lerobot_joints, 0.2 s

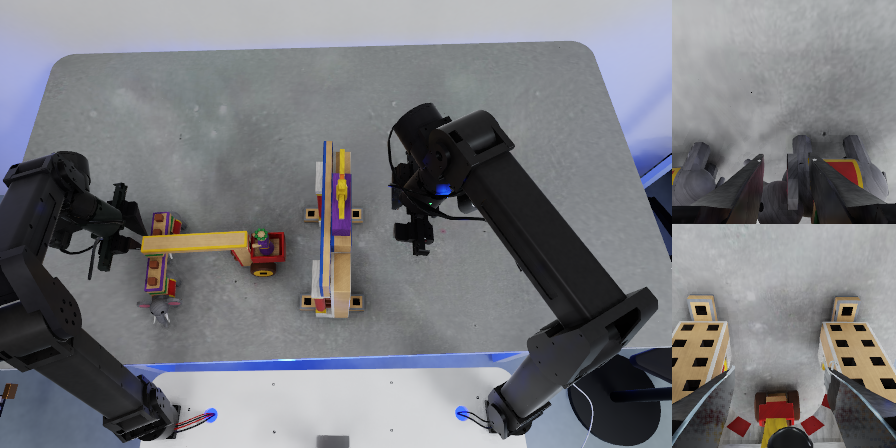R joints 28 101 104 -84 -12 120, 301 -111 197, 1 26 -97, -100 3 0, 52. L joints 22 108 81 -67 14 -69, 327 377 63, 0 -24 -97, 100 0 0, 27. Camera 5 -8 847, 41 0 -91, -1 -100 0
{"right_j1.pos": 28.2, "right_j2.pos": 101.3, "right_j3.pos": 104.2, "right_j4.pos": -83.8, "right_j5.pos": -11.9, "right_j6.pos": 119.6, "right_grip.pos": 59, "left_j1.pos": 21.9, "left_j2.pos": 107.9, "left_j3.pos": 81.2, "left_j4.pos": -66.8, "left_j5.pos": 14.0, "left_j6.pos": -69.3, "left_grip.pos": 31}

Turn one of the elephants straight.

{"right_j1.pos": 28.2, "right_j2.pos": 101.3, "right_j3.pos": 104.2, "right_j4.pos": -83.8, "right_j5.pos": -11.9, "right_j6.pos": 119.6, "right_grip.pos": 58, "left_j1.pos": 21.5, "left_j2.pos": 108.1, "left_j3.pos": 79.9, "left_j4.pos": -64.8, "left_j5.pos": 14.1, "left_j6.pos": -69.5, "left_grip.pos": 30}
